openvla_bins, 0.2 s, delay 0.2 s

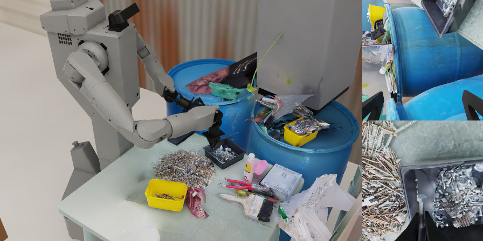R 169 141 1976, -2 83 56, 86 -28 44, 7. L 122 -42 2107, 87 49 -6, -35 69 64, 89. Camera 1317, 0 -83 -56

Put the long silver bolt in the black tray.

138 132 135 128 129 127 5 128 128 128 128 128 128 252
